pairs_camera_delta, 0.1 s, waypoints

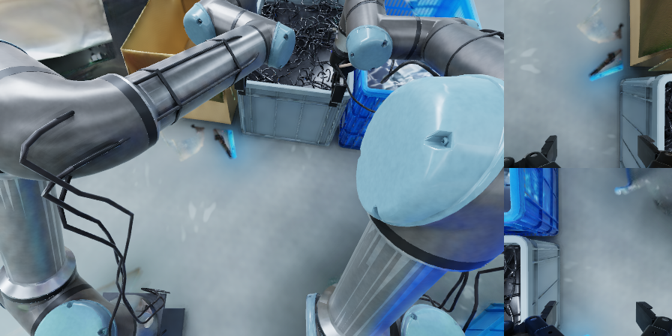R 240 -218 803, 3 45 89, -19 88 -44, 87. L -20 -260 834, 3 45 89, 19 -88 44, 88. Camera 1126, -3 -45 -89

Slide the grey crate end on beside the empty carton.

done
